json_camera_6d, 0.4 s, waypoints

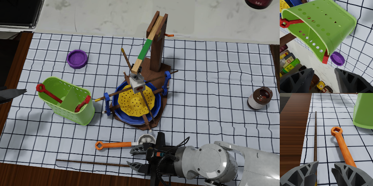R -20 191 741, -81 9 59, 18 -91 38, 25. L -328 -1 689, 58 -22 79, -76 20 62, 29. Camera 806, 0 -42 -91
{"right": {"position": [-0.020, 0.191, 0.741], "rotation": [-0.565, -0.411, -0.716, 0.178, -0.908, 0.380], "gripper": 0.025}, "left": {"position": [-0.328, -0.001, 0.689], "rotation": [0.292, 0.955, 0.047, -0.760, 0.202, 0.617], "gripper": 0.029}}

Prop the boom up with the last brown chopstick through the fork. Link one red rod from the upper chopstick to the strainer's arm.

{"right": {"position": [-0.028, 0.202, 0.743], "rotation": [-0.599, -0.390, -0.699, 0.120, -0.907, 0.403], "gripper": 0.024}, "left": {"position": [-0.329, 0.001, 0.691], "rotation": [0.446, 0.891, -0.090, -0.685, 0.404, 0.606], "gripper": 0.028}}
